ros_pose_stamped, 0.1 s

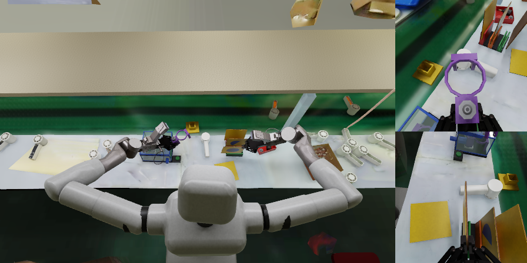R 404 -228 176, 11 73 -67, 99 0 17, 3. L 444 143 171, 41 -71 -57, -87 -50 0, 30. Camera -139 25 1234, 52 -1 -85, -1 -100 0
right_pose: {position: {x: 0.4037, y: -0.2277, z: 0.1763}, orientation: {x: -0.621, y: -0.672, z: -0.335, w: 0.226}}
right_gripper: {position: 0.0026}
left_pose: {position: {x: 0.4438, y: 0.1432, z: 0.1712}, orientation: {x: 0.767, y: -0.445, z: 0.399, w: 0.230}}
left_gripper: {position: 0.0299}

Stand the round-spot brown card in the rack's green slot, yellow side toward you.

right_pose: {position: {x: 0.4198, y: -0.2398, z: 0.1765}, orientation: {x: -0.643, y: -0.658, z: -0.304, w: 0.247}}
right_gripper: {position: 0.0000}
left_pose: {position: {x: 0.4436, y: 0.1432, z: 0.1711}, orientation: {x: 0.767, y: -0.446, z: 0.399, w: 0.230}}
left_gripper: {position: 0.0000}
